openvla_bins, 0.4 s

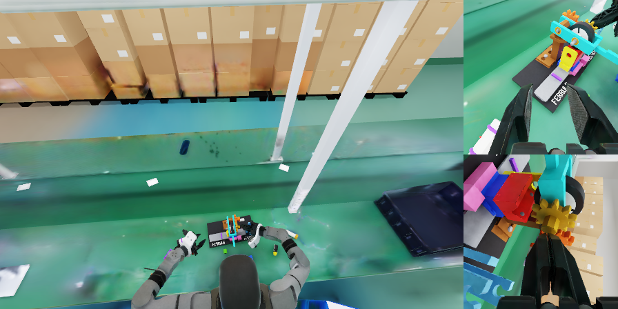R 55 388 1013, -87 -3 49, -33 -70 -63, 0. L -147 412 934, 58 -17 80, 76 46 -45, 34. Camera 1129, -1 -66 -75

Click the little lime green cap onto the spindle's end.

128 128 128 128 128 128 0 144 159 150 130 153 152 105
